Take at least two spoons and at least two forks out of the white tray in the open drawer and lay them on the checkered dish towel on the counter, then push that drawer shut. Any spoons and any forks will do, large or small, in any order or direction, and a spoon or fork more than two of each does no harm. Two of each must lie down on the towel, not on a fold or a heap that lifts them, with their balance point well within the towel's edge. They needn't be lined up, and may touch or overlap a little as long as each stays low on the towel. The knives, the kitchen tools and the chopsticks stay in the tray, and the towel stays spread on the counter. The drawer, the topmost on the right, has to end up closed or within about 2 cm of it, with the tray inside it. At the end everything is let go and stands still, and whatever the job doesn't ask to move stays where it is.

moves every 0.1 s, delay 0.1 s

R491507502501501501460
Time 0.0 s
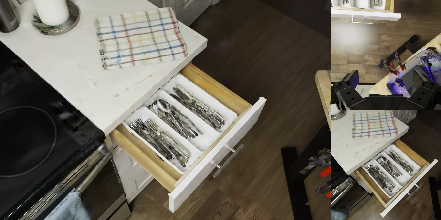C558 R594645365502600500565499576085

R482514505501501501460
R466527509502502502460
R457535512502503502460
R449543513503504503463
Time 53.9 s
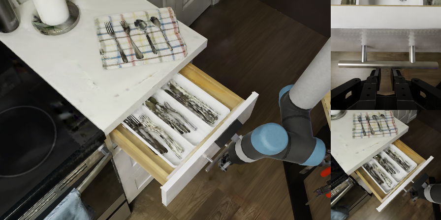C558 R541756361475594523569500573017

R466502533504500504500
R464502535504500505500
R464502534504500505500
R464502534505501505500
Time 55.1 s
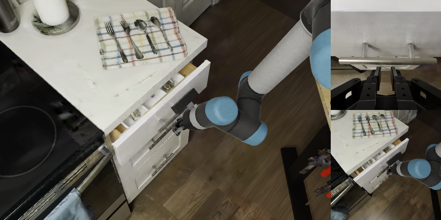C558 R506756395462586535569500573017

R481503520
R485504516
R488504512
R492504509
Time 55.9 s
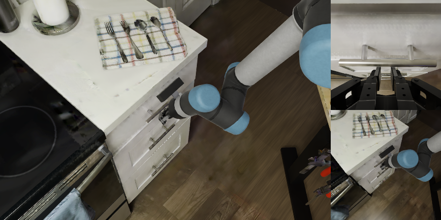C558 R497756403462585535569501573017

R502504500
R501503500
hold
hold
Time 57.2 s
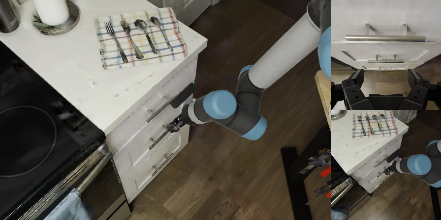C558 R508751393463586535569499573082

R503492496
R498495500
R499495499
R498495499
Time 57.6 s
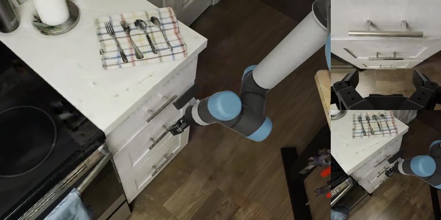C558 R510750392463586535569500573085

R498495500
R498497500
R499498500
hold
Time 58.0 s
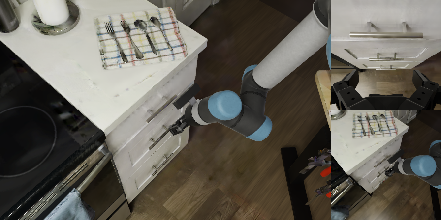C558 R509749392463586535569500573085

hold
hold
hold
hold
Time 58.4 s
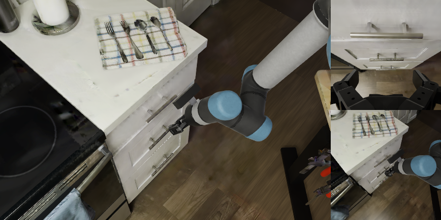C558 R509749392463586535569500573085

hold
hold
hold
hold
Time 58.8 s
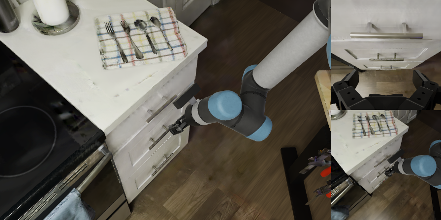C558 R509749392463586535569500573085

hold
hold
hold
hold
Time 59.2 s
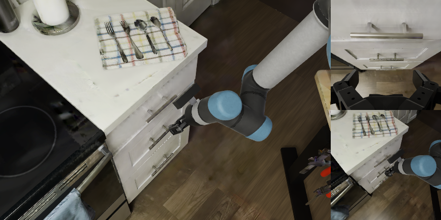C558 R509749392463586535569500573085

done
